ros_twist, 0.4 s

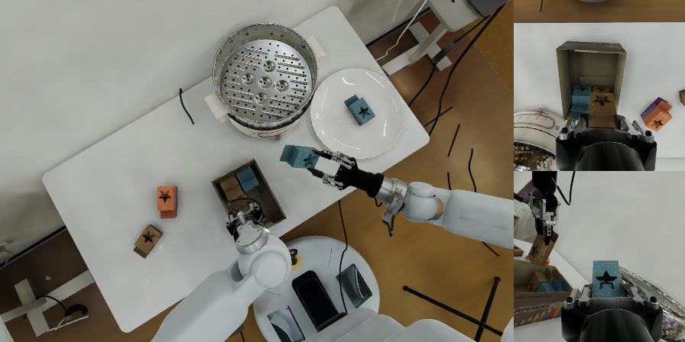R 456 -154 215, 81 58 -6, 53 -68 51, 47. L 448 76 197, 41 -3 -91, 4 100 -1, 45. Camera 406 39 1059, 11 -6 -99, -52 -86 -1

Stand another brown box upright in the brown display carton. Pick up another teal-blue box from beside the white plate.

right_twist: {linear: {x: -0.001, y: 0.000, z: -0.001}, angular: {x: 0.00, y: 0.00, z: 0.00}}
right_gripper: {position: 0.043}
left_twist: {linear: {x: 0.010, y: 0.001, z: -0.145}, angular: {x: 0.00, y: 0.00, z: 0.00}}
left_gripper: {position: 0.042}
